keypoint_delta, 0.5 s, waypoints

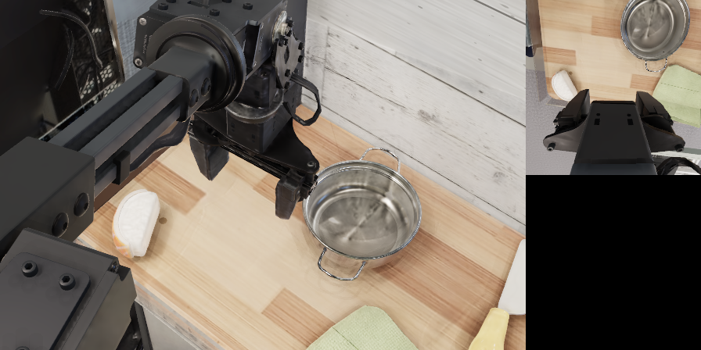R -8 469 360, -2 100 6, 84 5 -54, 56. Camera 591, 0 79 61, 100 0 0

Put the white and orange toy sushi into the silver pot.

R417562536471495472488505513
